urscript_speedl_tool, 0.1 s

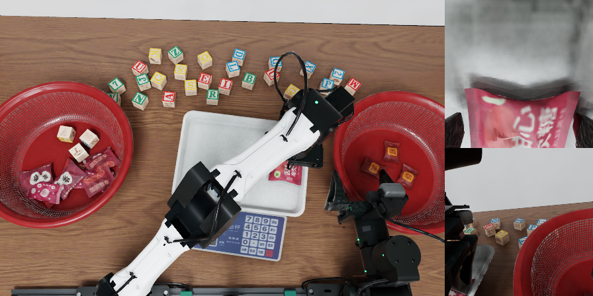R 305 727 215, -6 7 100, 99 9 6, 100. L 179 808 278, 0 100 3, 100 0 -10, 79. Camera 913, 4 94 35, 100 -4 0

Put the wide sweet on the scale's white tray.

speedl(in_tool([0.000, 0.000, 0.000, 0.00, 0.00, 0.00]), a=5) # right
rq_move(0) # right
speedl(in_tool([0.000, -0.003, -0.011, -0.01, 0.04, -0.01]), a=5) # left
rq_move(50) # left
